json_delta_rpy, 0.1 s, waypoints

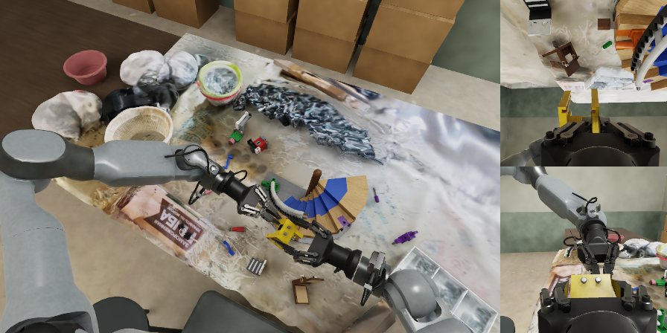R 409 -2 217, 10 97 -21, 100 -10 3, 67. L 435 17 197, -9 -95 -30, 99 -10 2, 11. Camera 135 -39 949, 47 23 -85, 44 -90 0

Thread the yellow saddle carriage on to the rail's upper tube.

{"right": {"position": {"x": 0.0, "y": 0.0, "z": -0.3}, "rotation": {"roll": -0.4, "pitch": 0.6, "yaw": -0.2}, "grip": 0.78}, "left": {"position": {"x": -0.1, "y": -0.1, "z": -0.3}, "rotation": {"roll": 0.4, "pitch": -0.5, "yaw": 0.1}, "grip": 0.00}}
